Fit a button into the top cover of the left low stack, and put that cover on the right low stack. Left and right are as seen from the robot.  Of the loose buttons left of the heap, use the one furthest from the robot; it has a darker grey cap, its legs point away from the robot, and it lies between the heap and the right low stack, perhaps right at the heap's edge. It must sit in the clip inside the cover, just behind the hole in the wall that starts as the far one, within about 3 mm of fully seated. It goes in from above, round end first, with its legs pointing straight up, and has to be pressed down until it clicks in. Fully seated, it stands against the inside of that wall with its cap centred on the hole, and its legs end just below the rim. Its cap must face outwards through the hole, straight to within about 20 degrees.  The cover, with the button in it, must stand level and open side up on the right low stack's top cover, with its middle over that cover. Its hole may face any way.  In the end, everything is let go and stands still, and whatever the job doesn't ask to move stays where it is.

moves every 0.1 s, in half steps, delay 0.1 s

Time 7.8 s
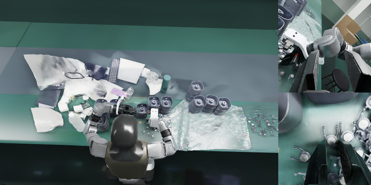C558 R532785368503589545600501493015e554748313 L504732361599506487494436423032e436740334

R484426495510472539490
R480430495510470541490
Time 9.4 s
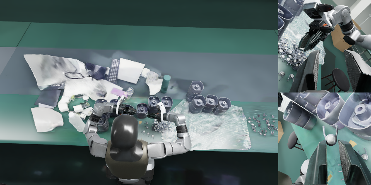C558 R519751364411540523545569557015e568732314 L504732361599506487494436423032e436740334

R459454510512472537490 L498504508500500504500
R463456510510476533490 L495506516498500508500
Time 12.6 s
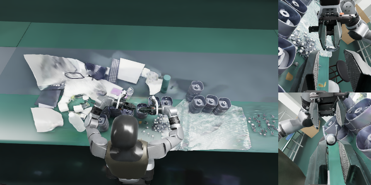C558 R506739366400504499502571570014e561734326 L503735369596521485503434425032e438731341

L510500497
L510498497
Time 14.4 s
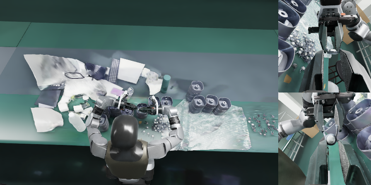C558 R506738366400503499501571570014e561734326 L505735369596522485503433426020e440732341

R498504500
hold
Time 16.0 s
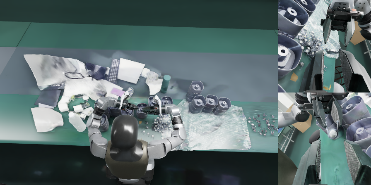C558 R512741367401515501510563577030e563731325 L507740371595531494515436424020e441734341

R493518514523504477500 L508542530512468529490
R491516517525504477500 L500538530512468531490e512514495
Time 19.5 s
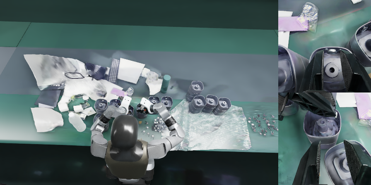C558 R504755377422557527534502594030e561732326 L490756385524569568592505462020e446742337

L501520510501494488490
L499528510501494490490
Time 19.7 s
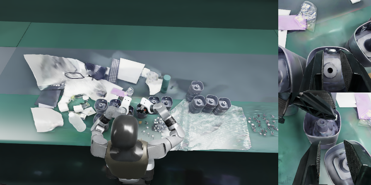C558 R504755377422557527534502594030e561732326 L491758386526569567593501463020e446743336

L496522508504494494490
L500516506504496498490
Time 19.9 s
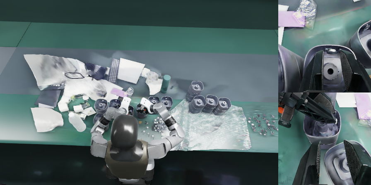C558 R504755377422557527534502594030e561732326 L490761386526569568594499465020e446745334

L500516504
L500518502
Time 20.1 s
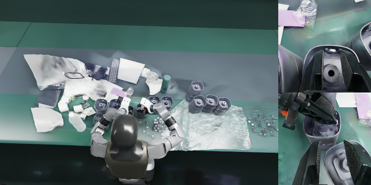C558 R504755377422557527534502594030e561732326 L490763386526568569594499465020e445746334

L500514500
L498512500
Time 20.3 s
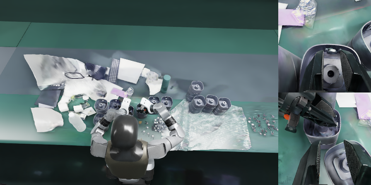C558 R504755377422557527534502594030e561732326 L490764387526568569594499466020e445746333

L498514498
L498516496
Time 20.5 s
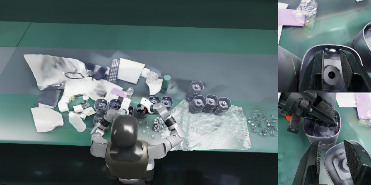C558 R504755377422557527534502594030e561732326 L490765387526568569594499466020e445747333

L498514496
L498514496
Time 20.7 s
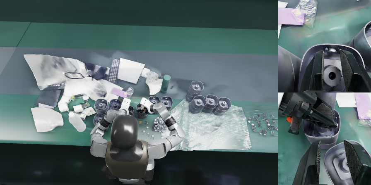C558 R504755377422557527534502594030e561732326 L490765387526567570594499466020e445747332

L498516494
L498514494
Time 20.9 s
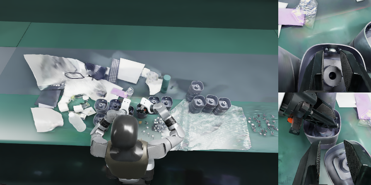C558 R504755377422557527534502594030e561732326 L490766387526567570594499466020e445747332

L496508496
L496508496
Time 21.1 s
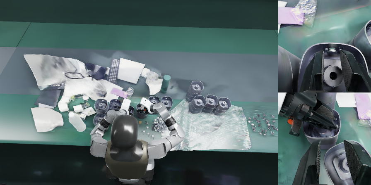C558 R504755377422557527534502594030e561732326 L490766387526567570594499466020e445747332

L496508496
L496508496
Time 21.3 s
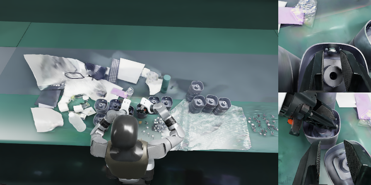C558 R504755377422557527534502594030e561732326 L490766387526567570594499466020e445747332

L496508496
L498508496
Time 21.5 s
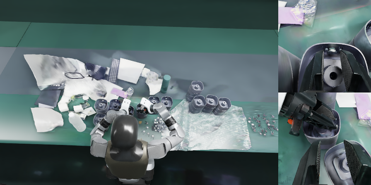C558 R504755377422557527534502594030e561732326 L490766387526567570594498466020e445747332

L498506496
L498506496
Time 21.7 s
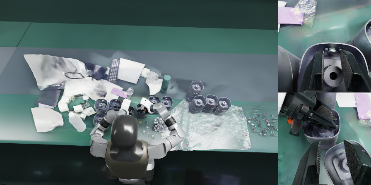C558 R504755377422557527534502594030e561732326 L490766387526567570594499466020e445747331

L498504496
L498504498
L498504498
L498504498
L498504498
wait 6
L498506498
L500510498
L500508498
L500508498
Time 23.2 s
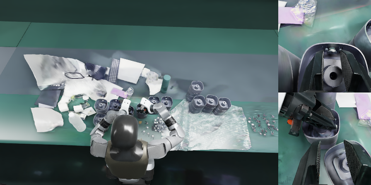C558 R504755377422557527534502594030e561732326 L490766387526566570594499466020e445747331

L500506498
L500506498
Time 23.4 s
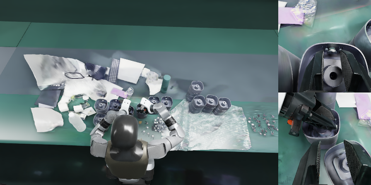C558 R504755377422557527534502594030e561732326 L490766387526566570594499466020e445747331

L500506498
L500506498
L500506498
L500508498
L500506498
L500506498
L500506498
L500506498
L500506498
L500504498500500500514
L500500498500500500511
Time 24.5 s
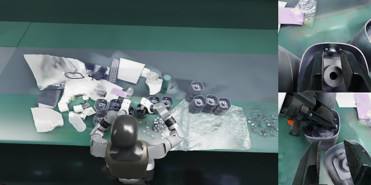C558 R504755377422557527534502594030e561732326 L490767386526567570594499466021e445748331

L498484496500500500506
L502460496
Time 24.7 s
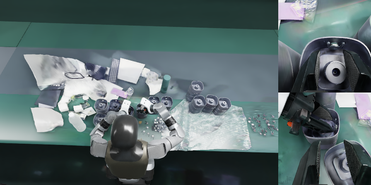C558 R504755377422557527534502594030e561732326 L489769385524569568594502465030e444748331

L497432490508508492500
L497404490515516485500
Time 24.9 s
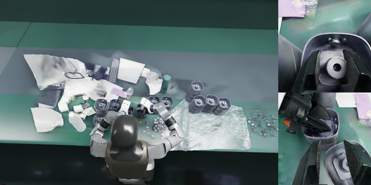C558 R504755377422557527534502594030e561732326 L488767384524570567593503464030e443747331

L500414492515516483500
R490502501500502496500 L499414488517524481500
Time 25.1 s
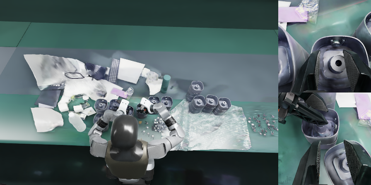C558 R504755377422557527534502594030e561732326 L486762383528568568592502461030e441746331

R480504501497504490500 L493408484519532479500
R484506499496504492500 L495424490517524481500
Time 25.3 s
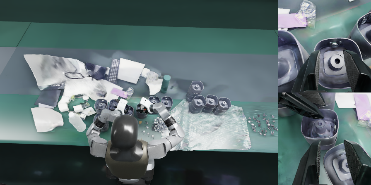C558 R502754378424558529536501593030e560732328 L484755381537564568588501452030e437743331

R472516496491506484500 L493428484517528479500
R454520497487510479500 L483422479519534477500
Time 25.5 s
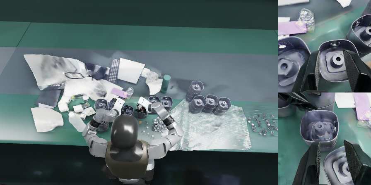C558 R501754378426560529537500593030e559732329 L484752380543561566585498447030e434742330

R462516494489506481500 L479432489519522485500e451470477
R468524494487508479500 L473430489523522483500e448470465
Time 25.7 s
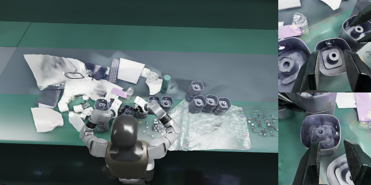C558 R495755378430566529539501592030e555731334 L481747377553557563578497438030e428740327

R466524496487510477500 L473430484523528481500
R466520496489508481500 L475432489523524483500
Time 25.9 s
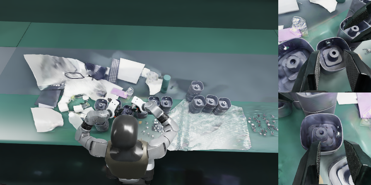C558 R493756379434569529541500591030e552731336 L479746375558555560574494433030e425738324

R488520497491506482500 L478430493525520485500
R496516498493504488500 L478438493521518485500
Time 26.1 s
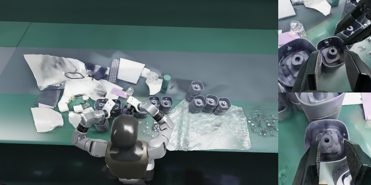C558 R490757378438573529543501590030e547731339 L476742373565550557569494428030e421736320

R492510496494502492500 L476442495521516487500
R492508496496502494500 L482444497521514487500
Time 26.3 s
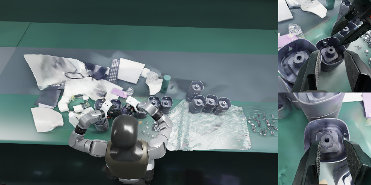C558 R489758379441575529544501590030e545731340 L474740371569547555565493424030e419735316

R494506496496500494500 L482450501519512489500
R496506496 L486458505518508493500
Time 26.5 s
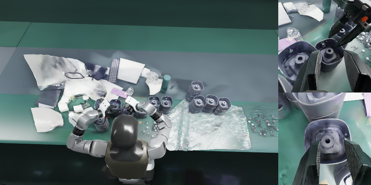C558 R489758379442576528545501590030e544731341 L472737370574543552560493421030e418734314

R498506496 L488460505518506495500
R498504494 L492464502516504495500
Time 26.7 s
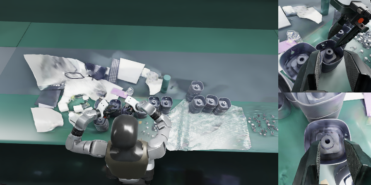C558 R488758379442577528545501589030e543730341 L471736370575541551559493419030e417734312

R498504496e508488502 L490466503516504495500
R498504496e510486503 L490466503516506493500
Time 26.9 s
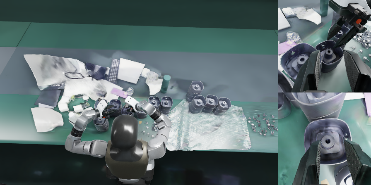C558 R489758379443577528545501589030e544730341 L470736369576540551558494419030e417734312

R496502496 L488466503516506495500
R498502496 L490466505516504495500
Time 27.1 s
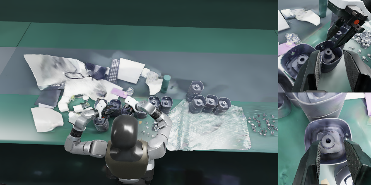C558 R488759378443577527544501590030e544729341 L469735369578538550556494417030e417734310

L494468504514502497500
L496472506512502497500
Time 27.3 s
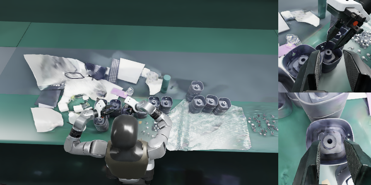C558 R488759378443577527544501590030e544729341 L469734369578538549555494417030e416733310

L498476506510500497500
L498476506512500497500
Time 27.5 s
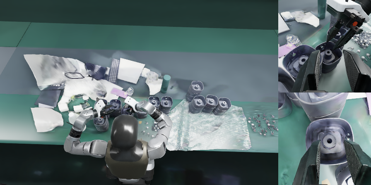C558 R488759378443578527544502590030e544729341 L469734369579538549555494417030e416733310

L500476506512500497500
L500476506512500497500
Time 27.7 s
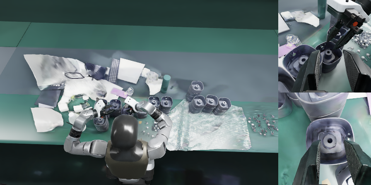C558 R488759378443578527544502590030e544729341 L469734369579537549555495417030e416733310

L500482504508500498500
L500488504
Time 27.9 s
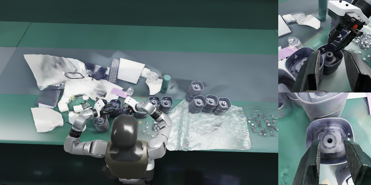C558 R488759378443578527544502590030e545729341 L468732369579535551555497417030e416733310

L500492502
hold
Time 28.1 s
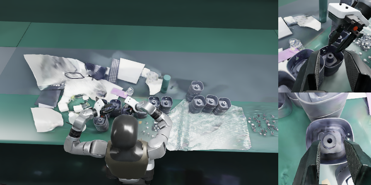C558 R488759378443578527544501590030e545729341 L469731369579535551555497417030e416733310

hold
hold
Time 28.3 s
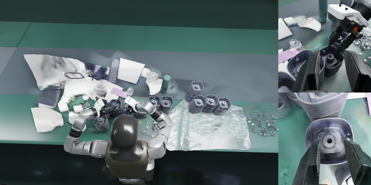C558 R488759378443578527544501590030e545729341 L469731369579534551555498416030e416733310

R498506502
R494514502
R492528504
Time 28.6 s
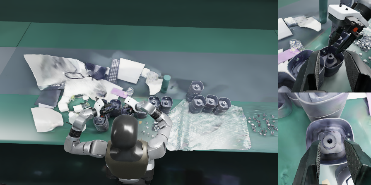C558 R488759378443577527544501590030e544729341 L468731369579534551555497417030e416733310

R490534505
R492536506
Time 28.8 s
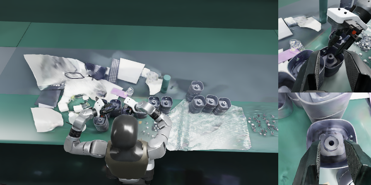C558 R487762378442577526543502590030e544730341 L468731370579534551555497417030e416733310

R494526504
R496524502
